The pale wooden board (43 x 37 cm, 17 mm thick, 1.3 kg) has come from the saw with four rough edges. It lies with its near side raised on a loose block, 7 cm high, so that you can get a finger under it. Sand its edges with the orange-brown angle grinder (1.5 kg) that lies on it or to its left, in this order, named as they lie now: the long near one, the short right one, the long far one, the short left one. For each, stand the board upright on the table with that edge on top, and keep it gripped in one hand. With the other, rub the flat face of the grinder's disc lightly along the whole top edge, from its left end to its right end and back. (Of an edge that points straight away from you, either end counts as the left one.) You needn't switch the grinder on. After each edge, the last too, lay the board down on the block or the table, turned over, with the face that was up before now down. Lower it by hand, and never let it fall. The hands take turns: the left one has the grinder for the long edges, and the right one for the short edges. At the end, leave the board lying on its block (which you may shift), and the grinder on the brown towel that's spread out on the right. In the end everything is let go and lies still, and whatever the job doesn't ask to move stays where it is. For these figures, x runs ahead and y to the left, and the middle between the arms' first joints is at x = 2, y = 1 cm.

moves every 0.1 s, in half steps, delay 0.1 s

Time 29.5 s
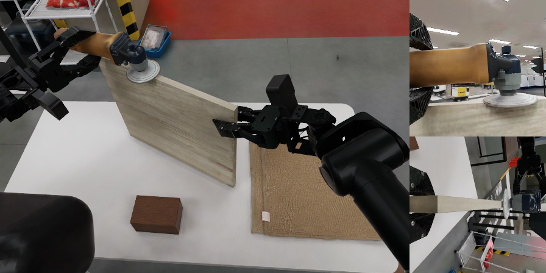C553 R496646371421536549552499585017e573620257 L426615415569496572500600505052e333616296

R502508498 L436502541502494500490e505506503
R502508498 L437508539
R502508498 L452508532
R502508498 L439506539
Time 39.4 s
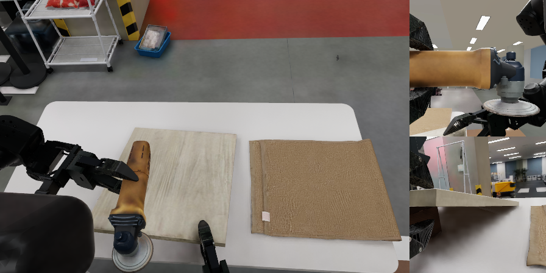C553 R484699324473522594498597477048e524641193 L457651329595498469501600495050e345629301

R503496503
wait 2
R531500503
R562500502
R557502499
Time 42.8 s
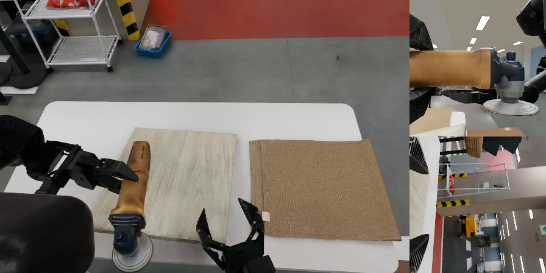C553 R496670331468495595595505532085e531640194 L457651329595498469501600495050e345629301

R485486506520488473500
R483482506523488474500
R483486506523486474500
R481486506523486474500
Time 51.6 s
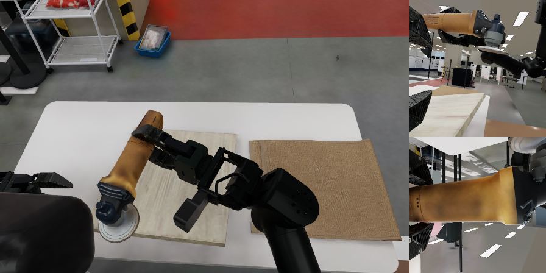C553 R451634352413500549501400500049e537659249 L413668333600502498497599486061e326618282

R518458527502522498490 L450550489493480504500
R518456527503524497490 L452550488493482504500
R516458527503524497490 L461558491493484504500
R516456527502524498490 L468568495493482504500
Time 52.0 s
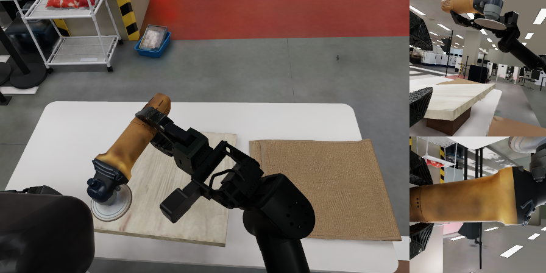C553 R455625357422500563500400499049e532661246 L403678332599505511497598481056e323617276

R518454527502524498490 L474566494493484504500
R516452527503524497490e491504512 L500564498494490501500
R515450527505524497490e496500519 L522564505498494500500
R512452524505520497490 L532562505498496500500
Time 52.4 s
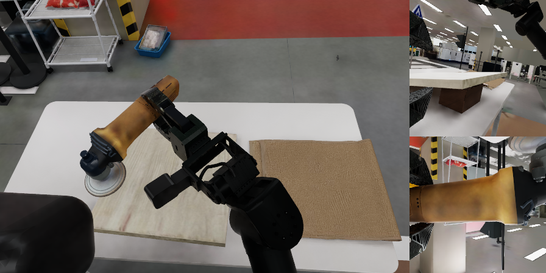C553 R460617364435500576499400499049e527663248 L400691332598508520497597478056e324621275

R514448525503524497490 L515536501
R522438534503530497490 L504512499
R514446524504520499490e501496541
R511444522506520499490e514490550
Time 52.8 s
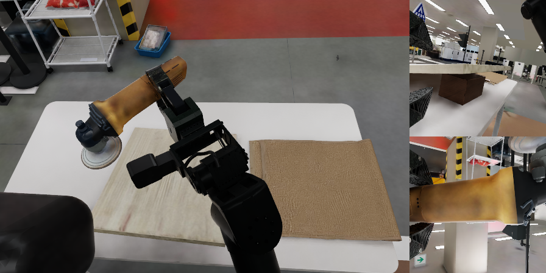C553 R464607370449500586498400499049e521664254 L403697332597509522496597477056e327626276

R519444528505528495490
R513450522505522497490
R511444520506520499490e495486559
R520450526503524497490e503480567
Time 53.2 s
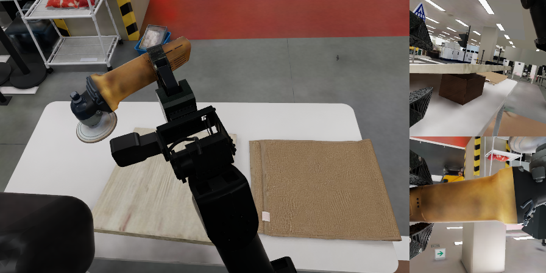C553 R467599375463500593497400499049e519663264 L403697332597509522496597477056e327626276

R518446525507522496490
R507470515505514497490
R511474512503512497490e513480540
R518474514502516498490e521474546
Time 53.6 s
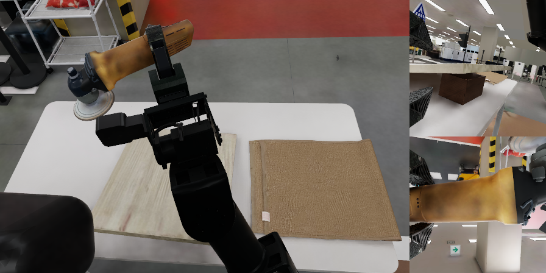C553 R469592379474499597496400498049e518660273 L403697332597509522497597477056e327626276

R518466514505516495490
R510472510505512497490
R514478509503512497490
R516478509503512497490e520476532
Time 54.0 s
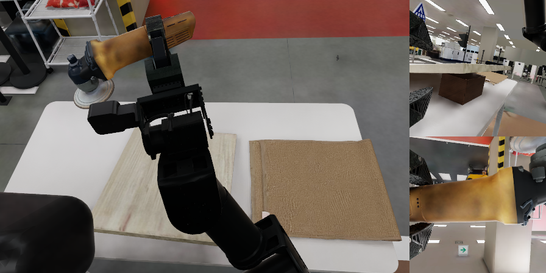C553 R471588382481499598495400498049e519656280 L403697332597509522497597477056e327626276

R516476509504510499490e528472534
R514474507505510497490
R515478505505510497490
R515484503503510497490
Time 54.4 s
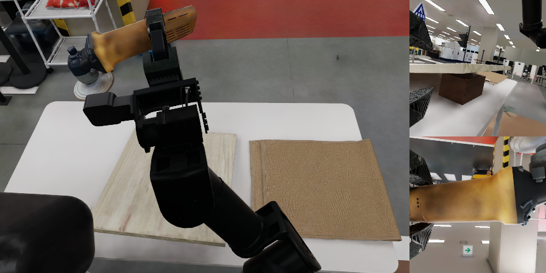C553 R472586383484499599495400498049e521653285 L403697332597509522497597477056e327626276

R513486501504508499490e511488512
R511486502504506499490e512490509
R512486499505506497490
R514488499503506497490
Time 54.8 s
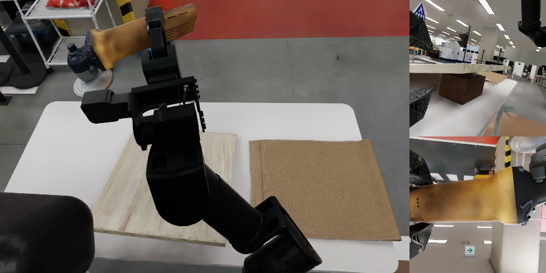C553 R472585384486499599495400498049e522652286 L403697332597509522497597477056e327626276

R514488499503506497490
R508492500
R506494501
R504498501
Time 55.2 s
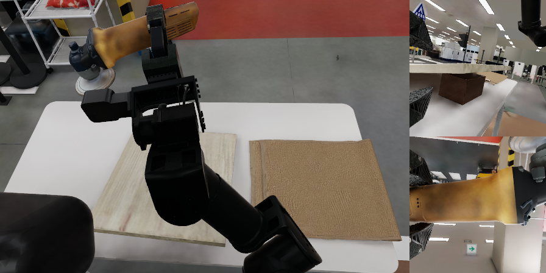C553 R473584383488498599494400497049e522652287 L403697332597509522497597477056e327626276

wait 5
L523500503
L545500506
L559498505
L555500506
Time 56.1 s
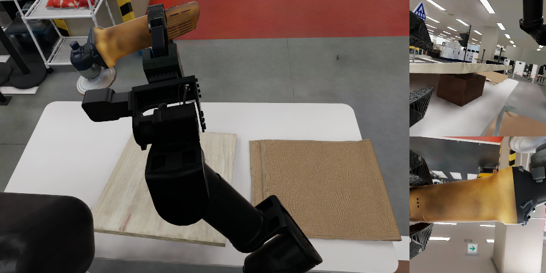C553 R473584384488498599494400497049e522652287 L409698334597509522496597477056e328627276

L546500506
L528498504
L521498503
L524500505
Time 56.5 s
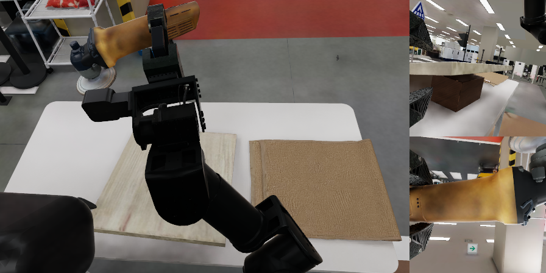C553 R473584384488498599494400497049e522652287 L417698335597509522496597477056e330629277

L526498504
L519498504
L517498504
L517498504
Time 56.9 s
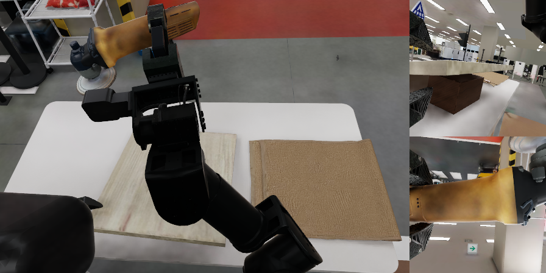C553 R473584384488498599494400497049e522652287 L421699335597509522496597476056e331631278

L517496504
L515496505
L511496504
L507496503500500498460
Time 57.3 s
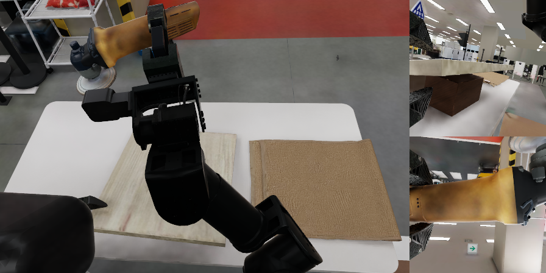C553 R473584384488498599494400497049e522652287 L423699336597509522496597476056e331632278

L502496502500500498460
L500496502500500500460
L500498502500500500471
L500498500500500500484
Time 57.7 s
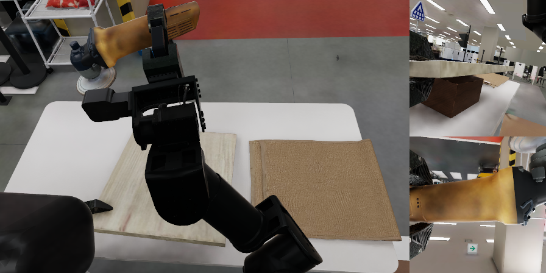C553 R473584384488498599494400497049e522652287 L424699336597508522497597476017e332632278

L500498500500500500484
L500498500500500500484
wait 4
R498500502 L502472508490500502490
R499502504500500502490 L504442516482500504490
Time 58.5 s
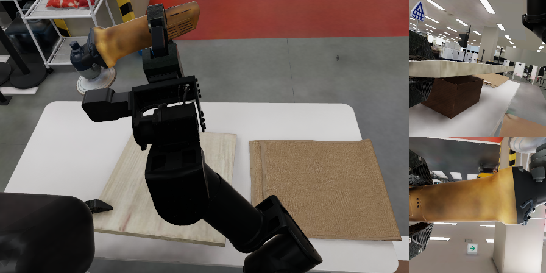C553 R473584384488498599494400497049e522651287 L424698336597509522497597474017e331631278

R498504502 L501450514490500502490
R497506503e518490506 L506450515488500503490
R495508505e522488507 L514438515482498504490
R495504505 L515430519482498504490
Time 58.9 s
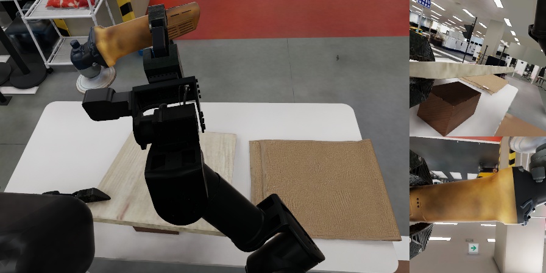C553 R473585384489497599495400497049e523651287 L425687339597515521494592462018e327625278

R497504503500498502490 L522432514482496502490
R499506504 L527432510482492504490
R499508506 L532432505482492502490
R499510506e510492508 L537436502482490502490
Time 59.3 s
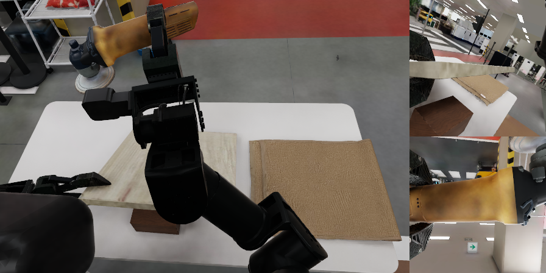C553 R473585385488496599495400496049e525650288 L429674342595521523493586449018e323617276

R497510507498502502490e512490508 L541436501480488503490
R495504505 L539442499482488502490
R497502505 L541444499484488500490
R499504506500500502490 L545442500481486498490
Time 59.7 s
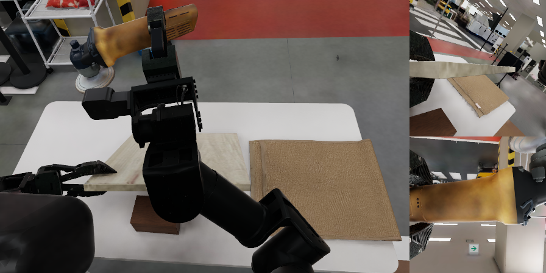C553 R472587386488497599496400497049e526649289 L437662343592527529498577436018e320610273

R499504506 L539452499485488499490
R497508507 L539450501484486500490
R495512507499500504490e505496503 L546442504479482499490
R495510505e507494505 L533458501487490499490
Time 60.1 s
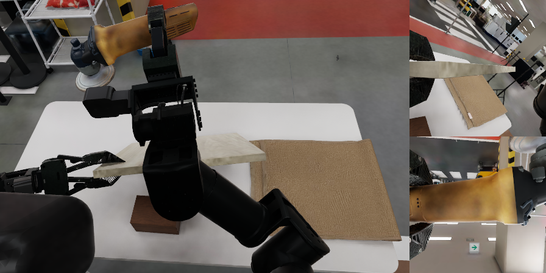C553 R472587388489496599498400496049e526649289 L444652345588531536507566425017e320607273

R495506507 L534460505487488497490
R496504509 L542448513478482493490
R498508511500500502490 L541444517476480493490
R496510511501500504490 L536446524476480493490e527538547
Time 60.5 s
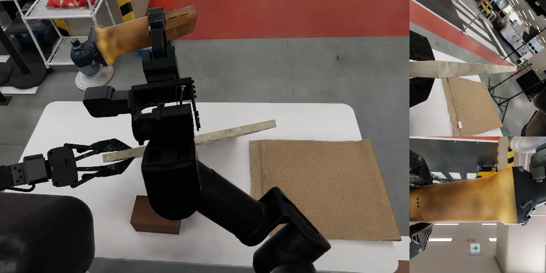C553 R471589389489496599499400496049e526648289 L451644347584535542519554418017e322609278

R496512511 L526452533477484491490e529536547
R494516512498500502490 L515454540476484487490
R494514512499500504490e499494506 L500460553474484485490
R494512510e502494508 L488464562474488485490
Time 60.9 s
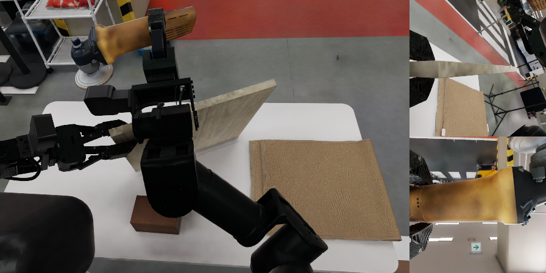C553 R471590391489495599501400495049e525649289 L454636355580538546534535413017e327614287

R495506505 L489476543485494489490
R497502505500500502490 L483484543488498491490
R497504507 L476488555483498488490
R497506507 L472488558483498488490
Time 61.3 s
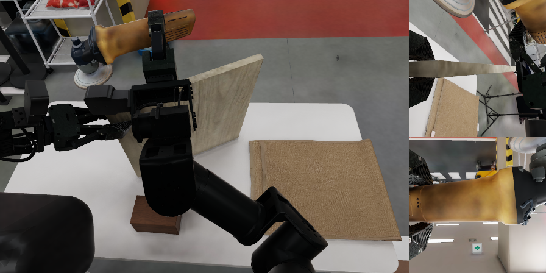C553 R470592393489495599503400495049e525648290 L450633365581539544540519410017e328614290

R497506505e504492507 L484490537490498492490
R499504504498500502490e506490509 L486496528492498494490
R497500505 L482498531494500491490
R499498504 L482500531494500491490
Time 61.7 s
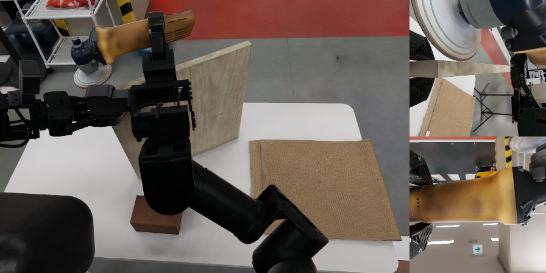C553 R469593394489496599504400496049e526647291 L446633372583538541541509409017e329614291

R498502502 L485500526494498493490
L486504522495498495490
R498500502 L488504519
L488506517495498497490
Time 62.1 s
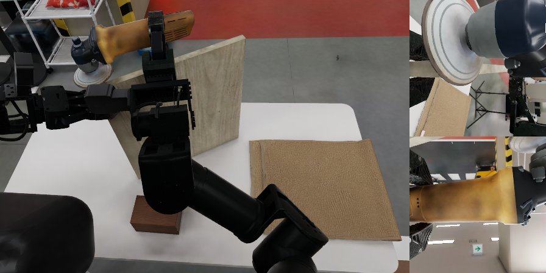C553 R469593394489495599504400496049e526647291 L444632376584536540541504409017e329615291

R498502502e506492507 L488508517
R498500500500500502490e506490509 L488508517496498499490
R498498502 L487510515496498499490
L490510510
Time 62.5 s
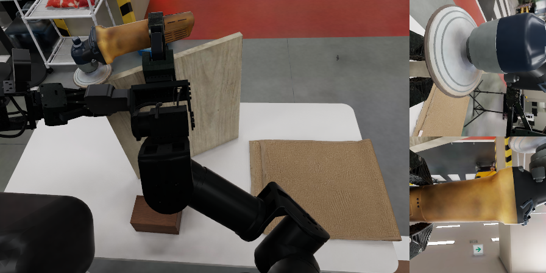C553 R469594394489496599505400496049e527646292 L442632378585535539541501409017e330615291

L494510508
L495510505
L495510505
L495510505
L495510505
L495510505
L495510505
R503504497 L495510505
R507508496 L495510503
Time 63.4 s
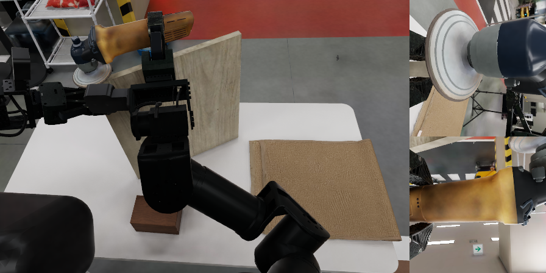C553 R469594395489495599505400496049e527646292 L442632379585535539541501409017e330615291

R509512494 L495510503
R507512494500502502490 L495510505
R505514495 L495510505
R502516498 L495510503
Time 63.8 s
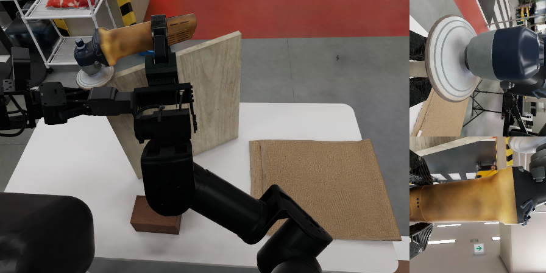C553 R471595394490494599505400495049e528647290 L442632379585535539541501409017e330615291

R498516498 L495510503
R498516498 L495510503
R498520498 L493510504
R500518498 L495510503
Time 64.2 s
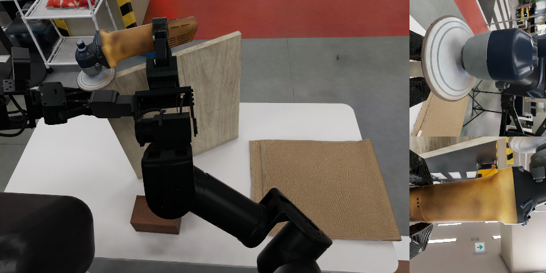C553 R471597394490494599505400494049e528648289 L442632379585535539541501409017e330615291

R500518500 L495510503
R500518500 L495510503
R500518500 L495510503
R500500500500500500490 L495510503
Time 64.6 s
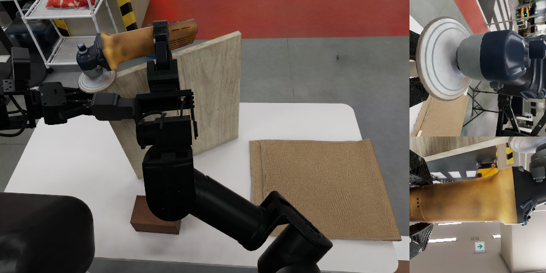C553 R471598394490493599506400494049e528648288 L442632379585535539541501409017e330615291

L495510503
L495510503
L495510503
L495510503
L495510503
L495510503
R498504500498498498490 L495510503
R498506498496498499490 L495510503
R518506508495498497490 L495510503
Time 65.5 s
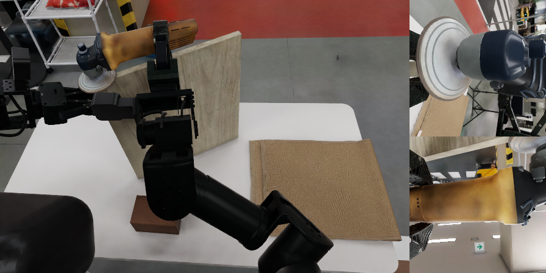C553 R471598394490494599506400494049e529648288 L442632379585535539541501409017e330615291

R539504518499500496490 L495510503
R564502526501502496490 L495510503
R575506532501504494490 L493510504
R561504523501504496490 L493510504
